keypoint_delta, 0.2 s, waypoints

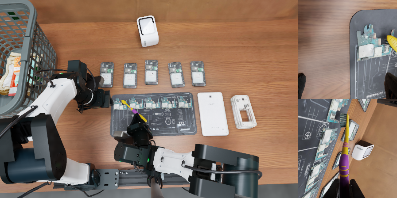R -44 706 164, -15 39 91, -36 -88 31, 11. L -194 722 218, 28 96 3, 96 -28 2, 82. Camera 783, 0 95 32, 100 0 0

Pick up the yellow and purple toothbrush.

R487483499489482507499500499 L497496500497501506507500505
